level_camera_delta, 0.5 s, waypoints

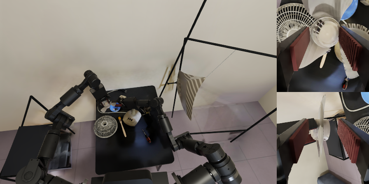R -193 996 669, -83 46 31, 42 89 -19, 43. L -268 998 666, 10 99 6, 80 -12 59, 43. Camera 1234, 0 79 62, 100 0 0

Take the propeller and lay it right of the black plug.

R493502501500501500488 L500500500500500500494
